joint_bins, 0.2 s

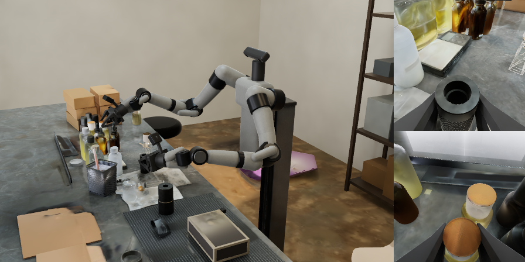R joints -24 26 3 -100 29 53 -9, 710 -268 84, 87 18 -46, 21 -98 0, 33. L joints -13 42 -4 -106 32 20 -51, 616 145 53, 48 -84 -26, -87 -50 0, 38. Torso joints 709. Base. Camera 1007 1700 758, -35 -87 -34, -93 37 0

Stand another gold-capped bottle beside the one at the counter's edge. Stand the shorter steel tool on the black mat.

125 127 129 127 129 133 129 58 127 127 128 127 128 132 128 70 128 128 128 128
